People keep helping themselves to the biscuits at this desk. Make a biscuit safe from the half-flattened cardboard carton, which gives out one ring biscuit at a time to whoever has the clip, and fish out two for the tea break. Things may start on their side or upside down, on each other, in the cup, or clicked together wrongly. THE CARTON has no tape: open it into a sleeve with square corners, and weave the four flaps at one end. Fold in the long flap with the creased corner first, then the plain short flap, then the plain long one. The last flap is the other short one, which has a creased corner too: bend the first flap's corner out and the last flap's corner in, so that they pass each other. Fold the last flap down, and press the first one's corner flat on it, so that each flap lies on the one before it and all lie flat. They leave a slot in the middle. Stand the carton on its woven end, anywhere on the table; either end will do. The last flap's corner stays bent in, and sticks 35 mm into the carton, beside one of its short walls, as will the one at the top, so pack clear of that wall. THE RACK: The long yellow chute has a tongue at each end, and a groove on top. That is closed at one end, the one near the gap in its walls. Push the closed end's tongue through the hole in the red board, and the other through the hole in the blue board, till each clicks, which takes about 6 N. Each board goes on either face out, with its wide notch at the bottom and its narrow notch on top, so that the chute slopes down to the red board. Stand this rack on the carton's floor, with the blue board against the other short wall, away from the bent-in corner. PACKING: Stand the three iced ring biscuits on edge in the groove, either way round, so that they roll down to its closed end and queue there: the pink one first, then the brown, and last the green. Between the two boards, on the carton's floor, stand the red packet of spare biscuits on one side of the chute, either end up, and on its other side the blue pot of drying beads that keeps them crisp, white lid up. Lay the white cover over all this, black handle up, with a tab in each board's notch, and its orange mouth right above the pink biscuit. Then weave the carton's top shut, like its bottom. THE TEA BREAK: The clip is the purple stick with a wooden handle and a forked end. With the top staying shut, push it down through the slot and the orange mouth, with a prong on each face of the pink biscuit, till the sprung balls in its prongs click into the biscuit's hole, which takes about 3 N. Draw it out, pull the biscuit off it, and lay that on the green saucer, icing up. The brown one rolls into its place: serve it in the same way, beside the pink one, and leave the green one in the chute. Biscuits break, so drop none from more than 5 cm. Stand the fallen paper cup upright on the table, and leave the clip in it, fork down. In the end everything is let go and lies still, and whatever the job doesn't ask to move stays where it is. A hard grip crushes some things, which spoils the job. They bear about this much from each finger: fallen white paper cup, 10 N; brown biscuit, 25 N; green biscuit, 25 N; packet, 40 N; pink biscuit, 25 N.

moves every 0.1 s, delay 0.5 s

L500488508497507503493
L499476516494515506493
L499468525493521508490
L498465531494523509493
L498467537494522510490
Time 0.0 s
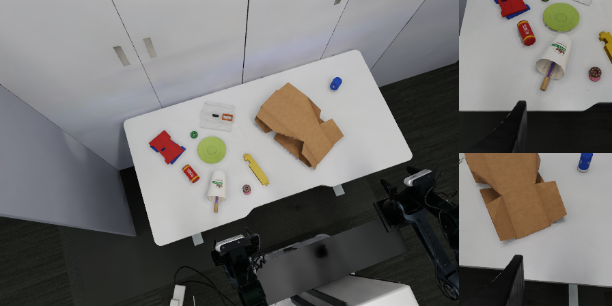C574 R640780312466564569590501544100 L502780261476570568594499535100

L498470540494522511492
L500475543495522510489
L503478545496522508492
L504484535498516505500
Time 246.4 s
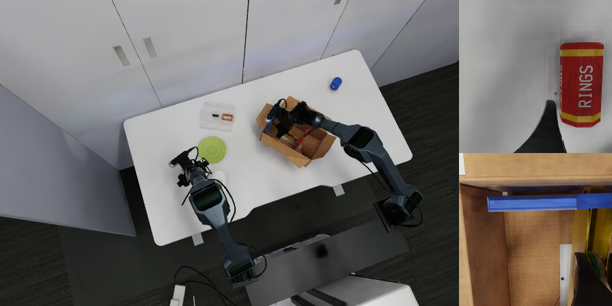C574 R555845377485598511552499585020 L460849326483597519576500565061

R501497500 L497508506
R501497500 L497507506
R500497500 L498508506
R500497501 L498508505
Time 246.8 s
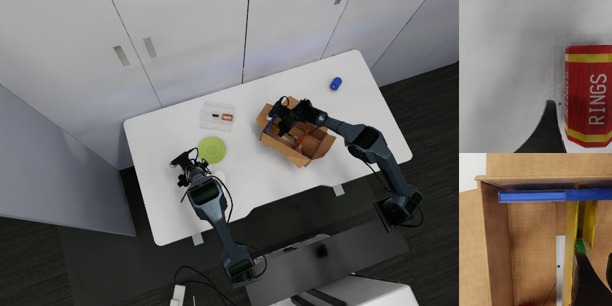C574 R556839377485598511552498585020 L459856328483597519577501564061

L498508505
L498507505
L498505505
L499503505
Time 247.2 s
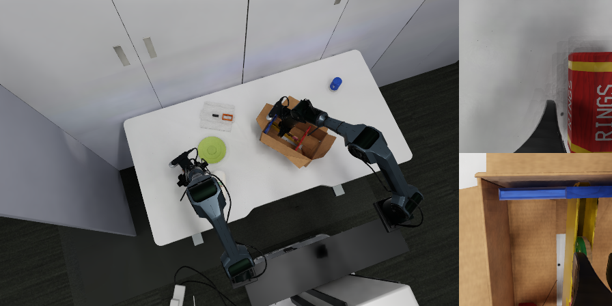C574 R556839377485598511552499585020 L459859328483597519577501564061

L499501505
L500499504502501500494
L500499504502501500494
L500499504502501500488
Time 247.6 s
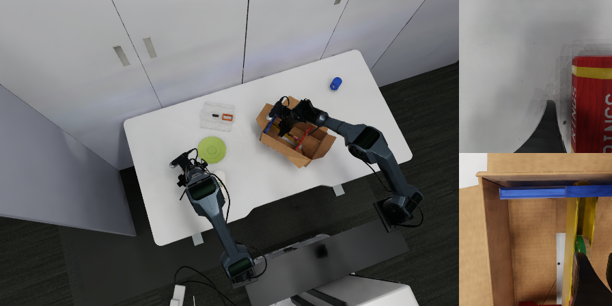C574 R556839376486598510552499585020 L458861329483597518577501564061

L500499503502500500488
L500499503501500500488
L500500501501500500488
L500500501500500500488
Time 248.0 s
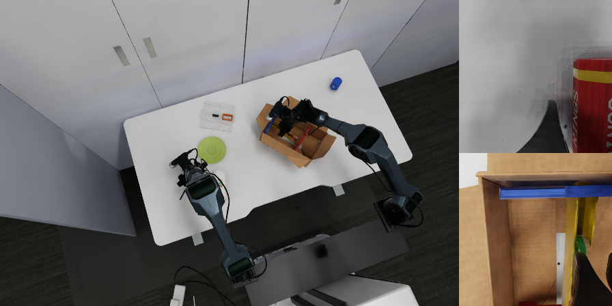C574 R556839376486598510552499585020 L458862329483597519577501564058

L500500500500500500488
L500500500500500500494
L500500500500500500494
L500500500500500500494
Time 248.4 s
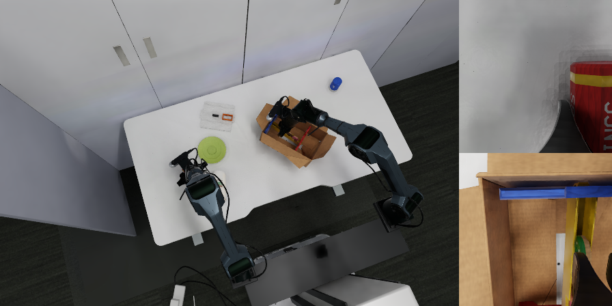C574 R556838377485598511552499585020 L458862330483596520577500564038

L500500500500500500504
hold
hold
R507482503496501506511 L501484502
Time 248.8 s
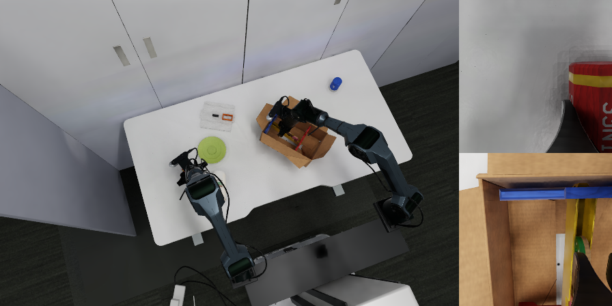C574 R556838377485598511552499585020 L458862330483596520577500564038

R513464506493502512511 L502468504501501500500
R516456507492502516516 L503466515504505502500
R516456506493501517512 L505471524506509504500
R512466502494500514506 L506481525506511505500
R510467500496500514511 L508482532508513506500
R509466500497500515511 L508480539510515507500
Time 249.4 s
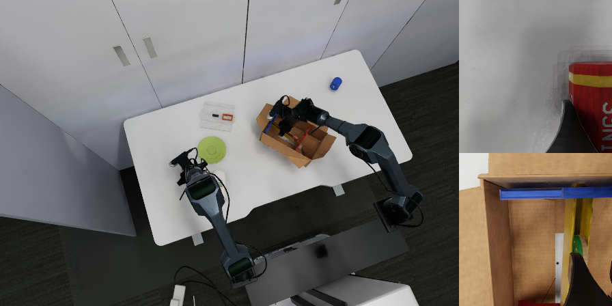C574 R557833377481598508552503585030 L458859331483596521577500564038

R509467501497500514506 L508480540511514507500
R509465503499501515511 L511478541511515507500
R510463503500501515511 L513478541512516507500
R510466502500501514506 L513479539511515507500
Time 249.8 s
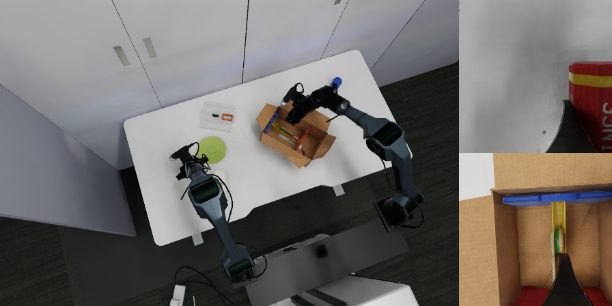C574 R562820381466594504552515584043 L459853336482595526581499558038

R510464503501501515500 L516478539511515507500
R510463503502501515500 L519478539511516507500
R510466502503501514500 L519480536511515506500
R510464502504501514500 L522479535511516506500
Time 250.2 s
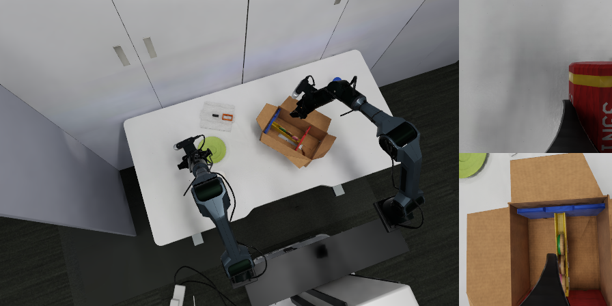C574 R565807382451587504550524583059 L461848347481590539589499546038

R511463503505502514500 L525478535511516505500
R511466503504502513500 L524479533510515505500
R507479501502501509500 L527478533511515504500
R502492499500500505500 L529477532511515504500
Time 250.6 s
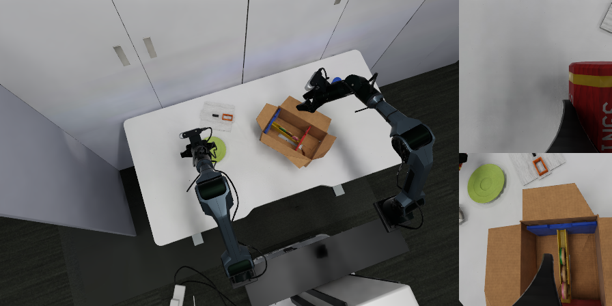C574 R569792385436577508547530583061 L466842360482583553595501530038

R500500498 L529478529510515504500
R499503498 L532477528511515504500
R500503498 L534476528511515503500
R500503499 L534476526511515503500
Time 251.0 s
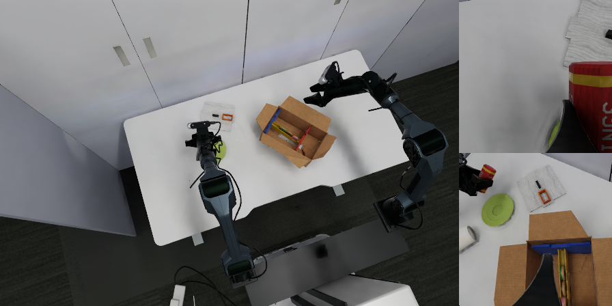C574 R572782386428568514545531584061 L472837369486577562599504517038

R500502499 L536475525511515504500
L538475524511516504500
L537475522510516504500
L539475520511516503500
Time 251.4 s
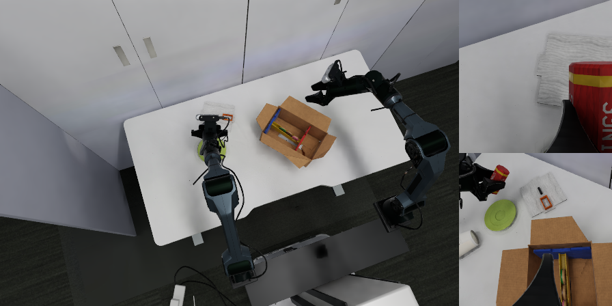C574 R572780386426566514544531584061 L481831379494569573600508501038

L541474518511516503500
L540475516510515502500
L542475515510516503500
L543474513511517503500
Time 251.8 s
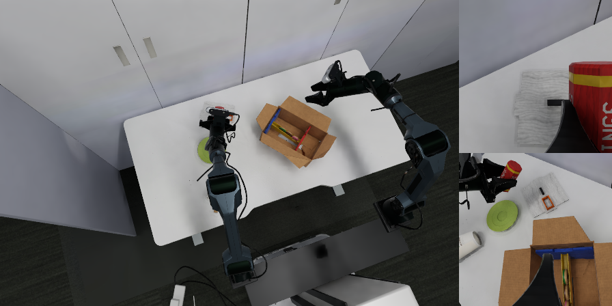C574 R572780386425565513544532584061 L490825385503562579599512488038

L543475511510516502500
L544475509510516503500
L546475507510517503500
L544476506510516503500
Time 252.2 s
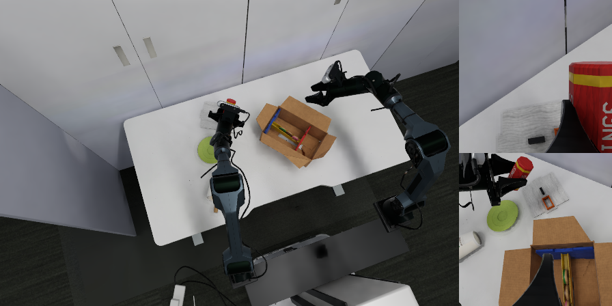C574 R572780386425565513544532584061 L503818391515553583594518472038

L545476504510517502500
L546476502510517502500
L545477500510517502500
L546477497510517503500
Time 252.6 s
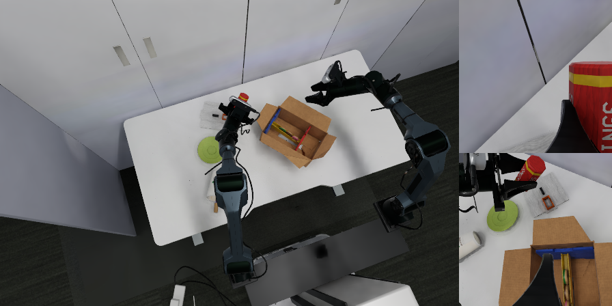C574 R572780386425565513544532584061 L514812394526546585589523460038

L547477495510517503500
L545477495509517503500
L545478492509517502500
L544479490508517502500
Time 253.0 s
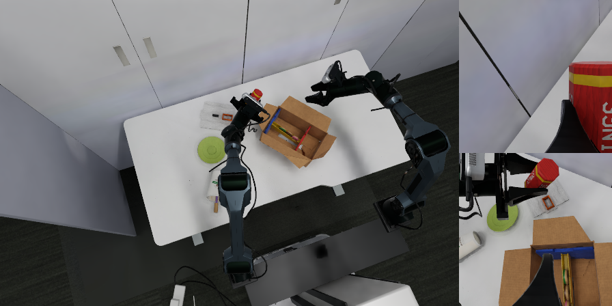C574 R572780386425565513544532584061 L528806396541538583579530447038

L541481490508515501500
L531485492506511501500
L526487492505510501500
L523488492504509501500
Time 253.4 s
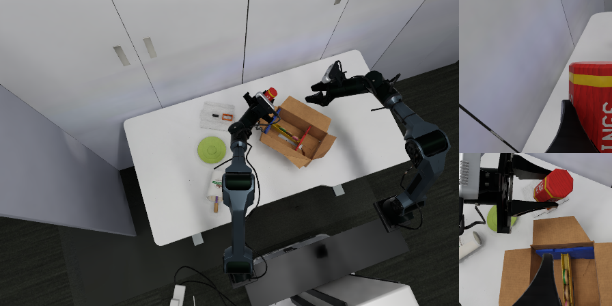C574 R572780386425565513544533584061 L542800395554532578568538437038

L522489492504509501500
L520489493504508500500
L518490494503506500500
L515491495503505500500
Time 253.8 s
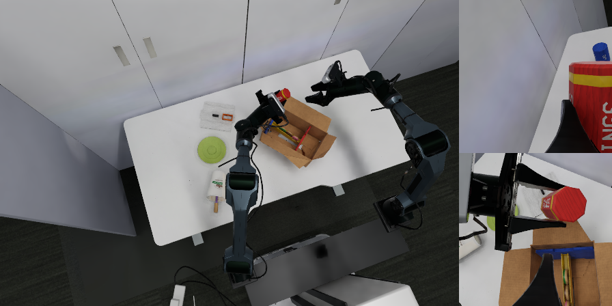C574 R572780386425565513544533584061 L551796392563529572559543432038

L514492495503505500500
L514491495503505500500
L514491495503505500500
L513492495502505500500
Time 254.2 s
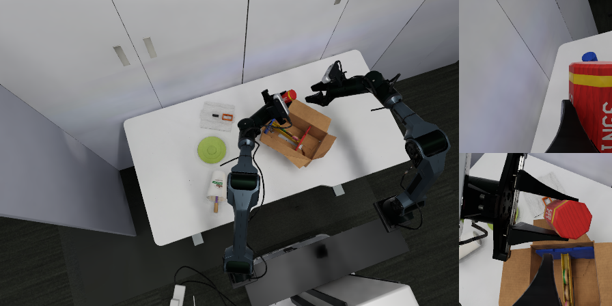C574 R572780386425565513544533584061 L556794391568527568553546429038

L510493496502504500500
L507494497501503500500
L506495498
L506495498
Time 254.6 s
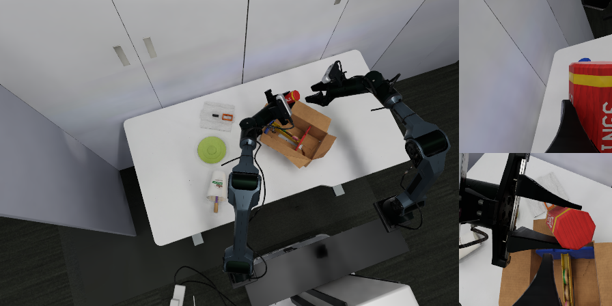C574 R572780386425565513544533584061 L559793390570526566550547428038

L505495499
L505495499
L503496499
L502498499
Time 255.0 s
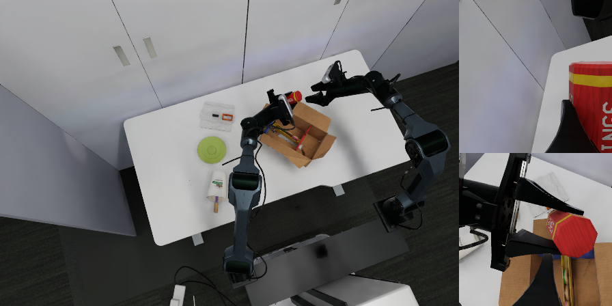C574 R572780386425565513544533584061 L561793389572526565548549427038

hold
hold
hold
R491506501
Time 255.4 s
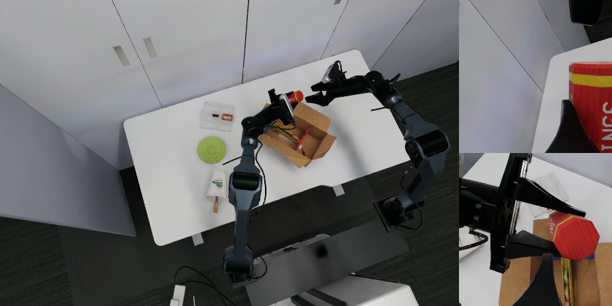C574 R572780386425565513544533584061 L562792389573526564547549427038

R484510501
R480511501
R480506502
R483503504
R486501506
R488501506
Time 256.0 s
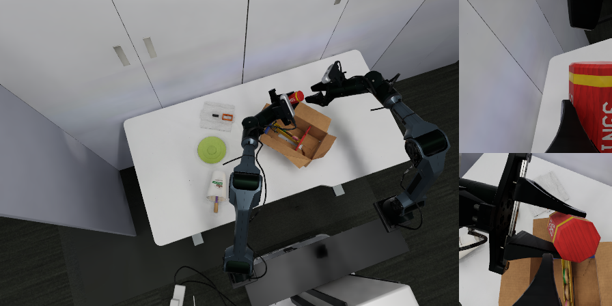C574 R571783386426566512543534584061 L562792389573526564547549426038

R490499505
R490499505
R490499505
R489500505
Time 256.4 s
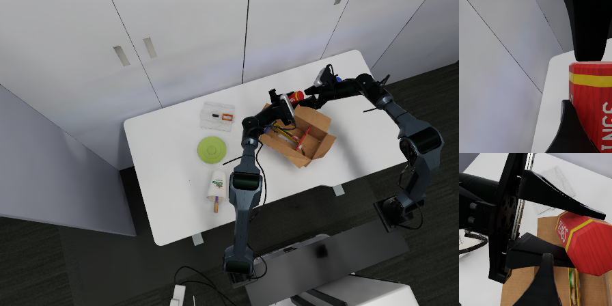C574 R567786385426566511542534584061 L562792389573526564547549426038

R490500505
R493498504
R495496504
R496494504502501500494
